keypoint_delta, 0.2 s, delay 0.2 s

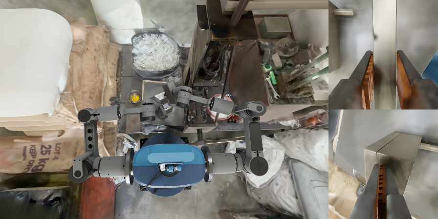R 20 1023 422, -34 90 28, 44 41 -80, 0. L 5 1043 313, 27 95 14, 46 0 -89, 14. Camera 1223, 1 96 30, 100 -1 0

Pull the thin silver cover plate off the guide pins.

R500500500500500500500500500 L502500493494499515507498489
